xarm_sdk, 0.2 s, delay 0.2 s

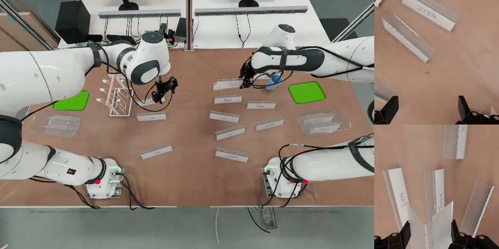R 496 -302 188, -1 18 -98, -100 -5 0, 61. L 361 135 248, -4 1 -100, 71 -71 -3, 89. Camera -53 22 936, 35 1 -94, -1 -100 -1
right.set_servo_cartesian([496.4, -302.0, 188.3, -180.0, 10.3, -87.4])
right.set_gripper_position(584)
left.set_servo_cartesian([360.6, 135.5, 248.3, -178.1, 1.4, 45.1])
left.set_gripper_position(850)

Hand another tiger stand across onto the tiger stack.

right.set_servo_cartesian([483.2, -381.5, 191.0, -180.1, 11.5, -85.9])
right.set_gripper_position(207)
left.set_servo_cartesian([324.4, 160.2, 240.9, -179.7, -0.2, 31.3])
